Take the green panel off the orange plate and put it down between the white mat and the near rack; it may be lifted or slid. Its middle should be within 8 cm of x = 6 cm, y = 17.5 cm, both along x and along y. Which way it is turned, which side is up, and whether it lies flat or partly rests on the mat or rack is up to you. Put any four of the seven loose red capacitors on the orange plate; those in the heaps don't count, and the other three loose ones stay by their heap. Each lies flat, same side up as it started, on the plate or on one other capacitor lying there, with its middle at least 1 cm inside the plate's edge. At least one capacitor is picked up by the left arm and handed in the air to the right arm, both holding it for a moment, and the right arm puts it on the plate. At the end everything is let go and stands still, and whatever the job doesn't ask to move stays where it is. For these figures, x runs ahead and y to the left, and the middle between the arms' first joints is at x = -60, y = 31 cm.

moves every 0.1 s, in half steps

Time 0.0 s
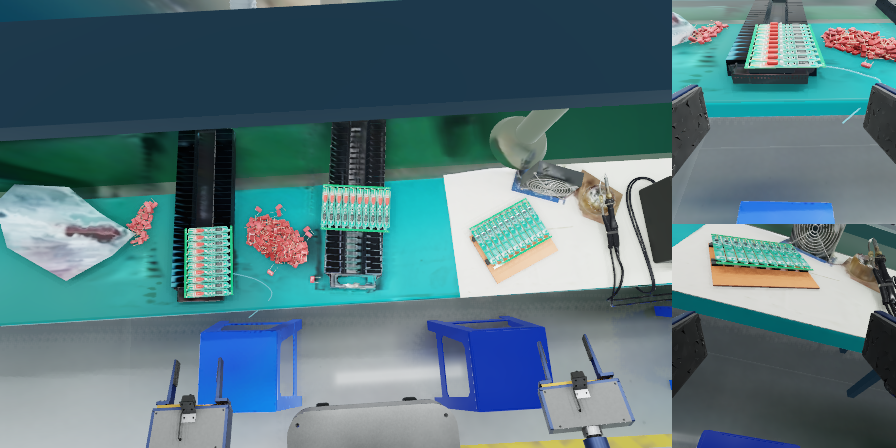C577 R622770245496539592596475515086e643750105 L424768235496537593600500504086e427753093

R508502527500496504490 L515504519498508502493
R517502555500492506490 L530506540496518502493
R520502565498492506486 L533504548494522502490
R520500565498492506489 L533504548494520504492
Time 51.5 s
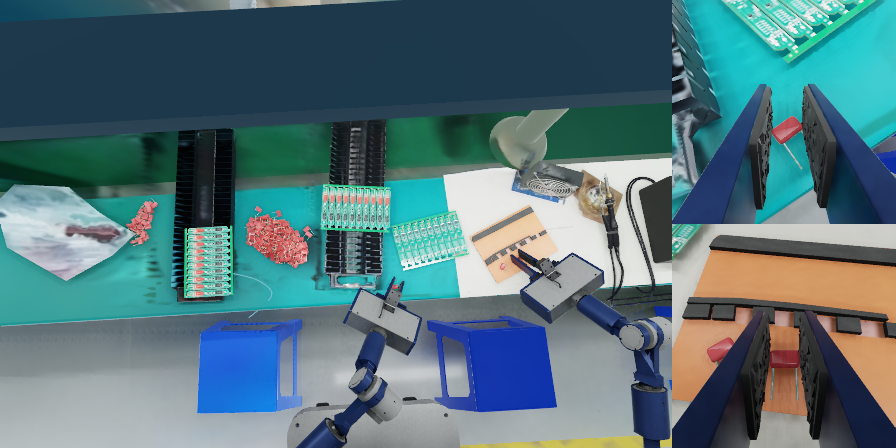C577 R607786295459569560583500556015e655747179 L535788279532569565589500455015e470749170

R496506504
R496506504
R498504504
hold
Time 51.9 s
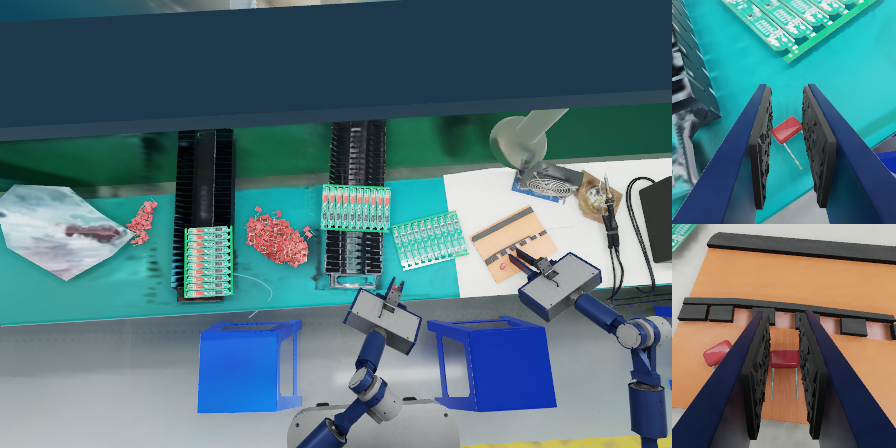C577 R607787295459569560583500556015e654747180 L535788279532569565589500455015e470749170

hold
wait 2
R500500500500500502514 L500500500500500500514
R500500500500500500513 L502500500500500500512
R500502500500502500506 L500500500500500500505
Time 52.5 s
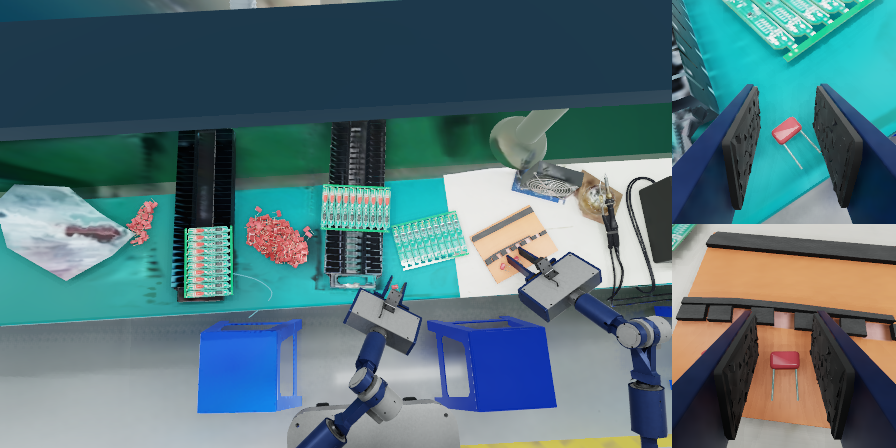C577 R607787296459569560583499556028e654747180 L535789279532569565589500455028e470749170

hold
hold
hold
R496484496 L498478496
R491468489 L497456490500498500500
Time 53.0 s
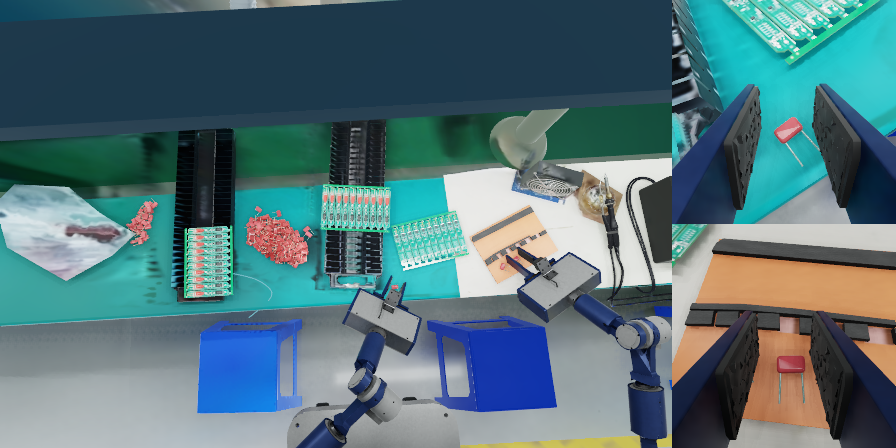C577 R605785295459568561583500556027e654748180 L535786279532569565590500456028e471748170

R471472484500504500500 L494442496500492500495
R455482483500508500500 L492436502500486500495
R445484485500510500500 L473450516502484500500
R443486483500510500500 L452466529502484500500
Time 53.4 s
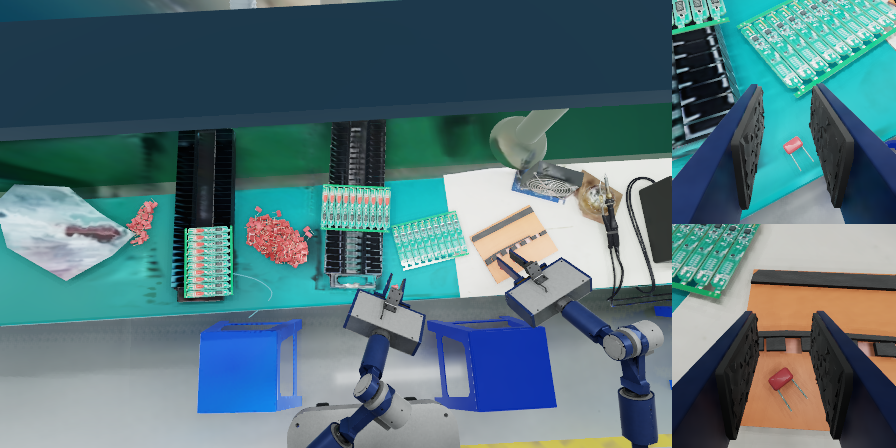C577 R597780292463568563586500550027e650749180 L532774280526568568593500464024e474746171

R443486483500508500500 L440484535502484500500
R445488483500508500500 L440494537502484500500
R445490483500508500500 L438500536502486500500
R443492483500508500500 L440498537502486500500
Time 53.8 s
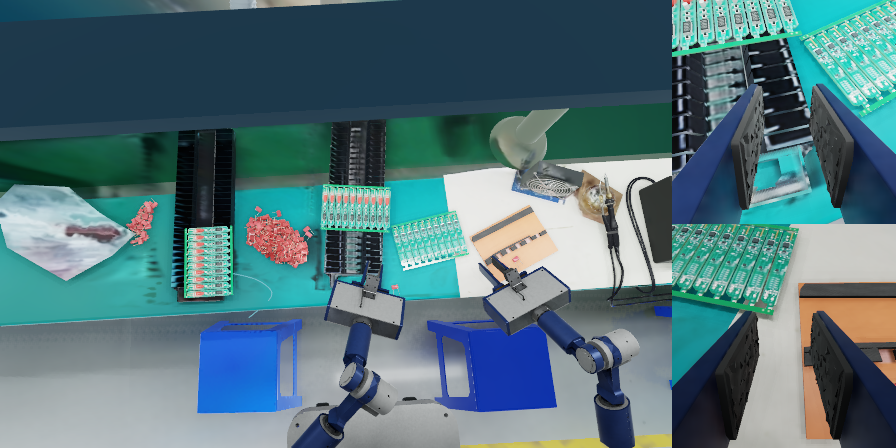C577 R585778288467568565589500545027e641753179 L519773287518568571597500475024e471746174

R441494483500510500500 L438500536500486500500
R441496483502510500500 L438498536500486500500
R441498483502508500500 L438498536502486500500
R443498483500508500500 L440498537502486500500
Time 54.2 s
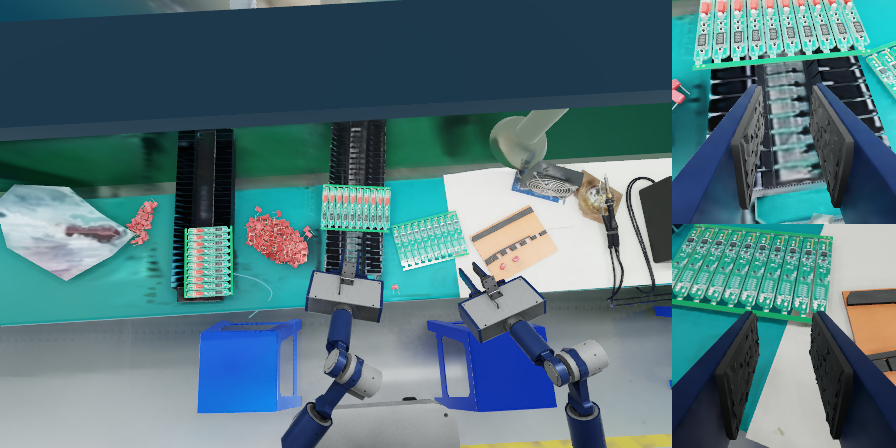C577 R573777285472568568592499539027e630756178 L506773295511568573599500485024e468745177

R441498483500508500500 L438498536502486500500
R441498483500508500500 L438498536502486500500
R441500481500510500500 L438500536502486500500
R441500483500510500500 L438500538502486500500
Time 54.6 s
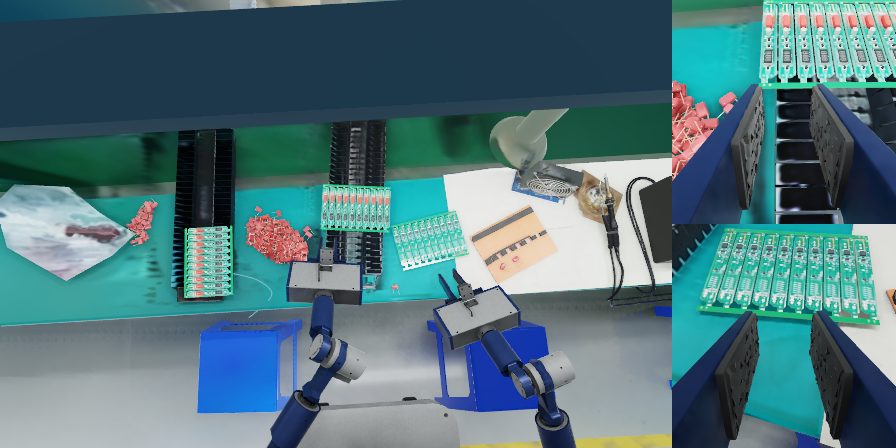C577 R561777281477568570595499532027e617758176 L493773303503567574600500496024e465743181

R441502483500508502500 L438502536500486500500
R443502483500508502500 L440504537500486500500
R443504481500510500500 L440508537502486500500
R441502481500510500500 L440512537502486500500
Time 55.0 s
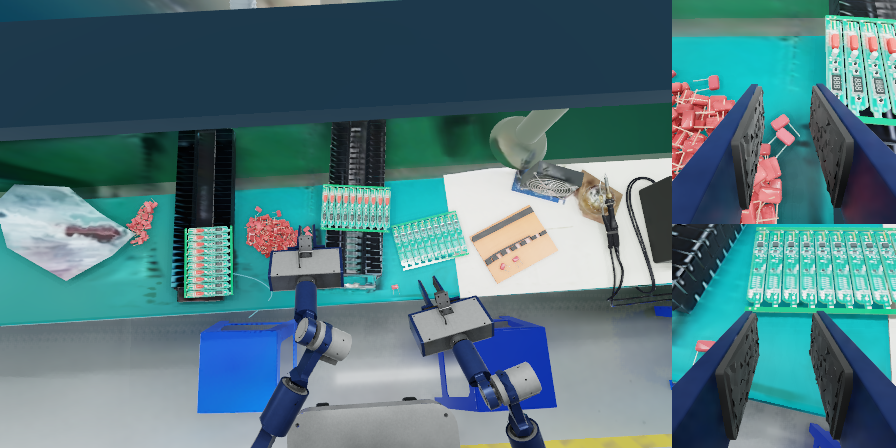C577 R549778277482568571597499526027e604757173 L480775310495566575600500507024e461741186

R441504481500508500500 L440516535502486500500
R445504483500508500500 L444516533502486500500
R465502490 L465510520500492500500
R472502494500504500500 L471508518500494500500
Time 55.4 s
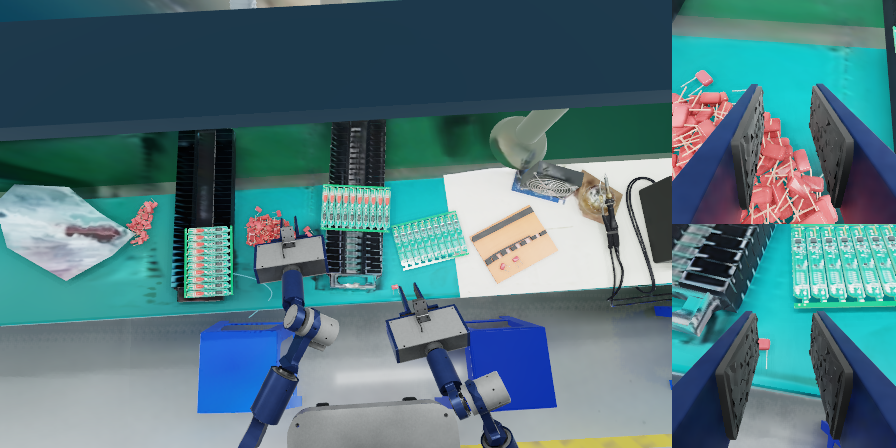C577 R540778274485568571598499521027e595756170 L470778316489566574599500515024e458739190

R472506494 L469512520502494500500
R470504492500504502500 L469512518502494502500
R478504495e473494486 L475508513500494502500
R486506503 L487508513
